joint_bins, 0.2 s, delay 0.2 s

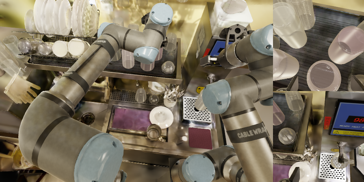R joints -71 -53 -111 -77 81 16, 376 -306 552, 49 0 -87, 0 -100 0, 88. L joints -111 -93 -92 -64 102 -28, 531 -40 479, 41 7 -91, 16 -99 0, 87. Camera -100 5 1090, 53 1 -85, 4 -100 1

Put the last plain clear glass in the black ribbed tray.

128 128 128 128 128 128 255 128 128 128 128 128 128 254
